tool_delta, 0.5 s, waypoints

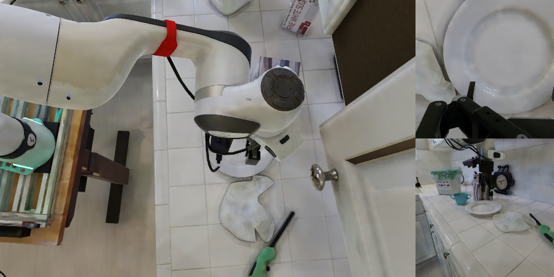R 113 732 173, 0 100 2, 12 -2 99, 91. Camera 824, 0 97 23, 100 0 0

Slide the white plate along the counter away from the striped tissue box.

R419500537502501503500
